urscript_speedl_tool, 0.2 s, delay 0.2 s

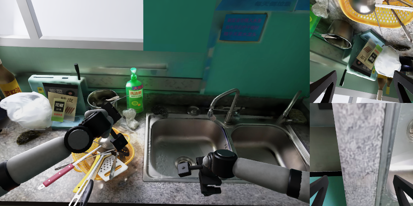R 211 727 402, 1 100 4, 0 -4 100, 89. L -179 531 511, -33 72 60, -70 24 -67, 77. Camera 978, 2 65 76, 100 -3 0

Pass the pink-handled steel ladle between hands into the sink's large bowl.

speedl(in_tool([0.000, 0.000, 0.000, 0.00, 0.00, 0.00]), a=5) # right
rq_move(4) # right
speedl(in_tool([-0.016, 0.093, 0.125, -0.79, 0.15, -1.17]), a=5) # left
rq_move(74) # left
